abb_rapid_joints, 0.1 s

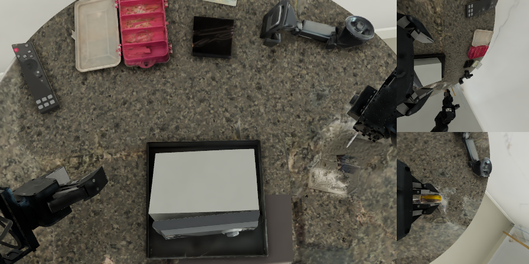R joints -23 -48 46 -89 -117 15 -70, 442 -325 73, 23 -19 -95, -64 -77 0, 22. L joints 24 61 -19 -120 88 12 1, 340 173 162, 60 -64 -48, -21 -70 68, 107. Camera 150 6 910, 31 -1 -95, -4 -100 0
T_ROB_R: MoveAbsJ [-23.1,-48.0,45.8,-89.3,-117.4,15.2,-69.8], vmax, fine, tool0;
T_ROB_R: g_MoveTo 22.1;
T_ROB_L: MoveAbsJ [24.1,61.3,-18.9,-120.2,87.9,11.5,0.6], vmax, fine, tool0;
T_ROB_L: g_MoveTo 106.6;

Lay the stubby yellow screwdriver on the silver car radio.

T_ROB_R: MoveAbsJ [-24.2,-50.8,47.1,-95.6,-117.3,21.3,-69.8], vmax, fine, tool0;
T_ROB_R: g_MoveTo 7.7;
